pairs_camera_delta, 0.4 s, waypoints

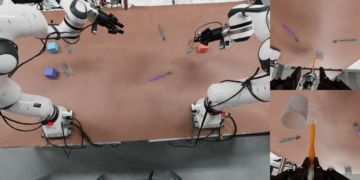R 427 -352 1060, -70 1 72, -26 93 -27, 13. L -84 -383 955, 78 19 59, -4 -93 36, 42. Camera 1103, 0 -32 -95

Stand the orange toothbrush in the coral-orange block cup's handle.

R: position x=+4 y=+0 z=+11 rotation rx=-0.2 ry=+0.9 rz=-0.1 grip=-13 | L: rotation rx=+0.0 ry=-0.1 rz=+0.0
